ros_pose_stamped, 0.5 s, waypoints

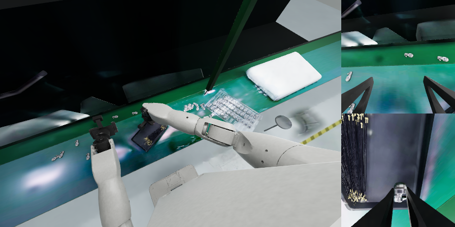R 566 -4 27, 1 0 -100, 88 47 1, 23. L 600 273 170, 80 7 -60, -1 -99 -14, 89. Base. Head -25 62. Camera 183 33 875, 41 -21 -89, -43 -90 2
right_pose: {position: {x: 0.5659, y: -0.0040, z: 0.0272}, orientation: {x: 0.516, y: 0.857, z: 0.004, w: 0.003}}
right_gripper: {position: 0.0225}
left_pose: {position: {x: 0.5997, y: 0.2728, z: 0.1695}, orientation: {x: -0.894, y: 0.036, z: -0.442, w: 0.058}}
left_gripper: {position: 0.0895}
base: {forward: 0.0000, left: 0.0000, turn_left: 0.000}
head: {pan: -0.437, tilt: 1.075}

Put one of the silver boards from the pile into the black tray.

right_pose: {position: {x: 0.5650, y: -0.0058, z: 0.0192}, orientation: {x: 0.516, y: 0.857, z: 0.004, w: 0.003}}
right_gripper: {position: 0.0375}
left_pose: {position: {x: 0.5994, y: 0.2730, z: 0.1693}, orientation: {x: -0.895, y: 0.036, z: -0.441, w: 0.058}}
base: {forward: -0.0001, left: 0.0000, turn_left: 0.000}
head: {pan: -0.437, tilt: 1.073}
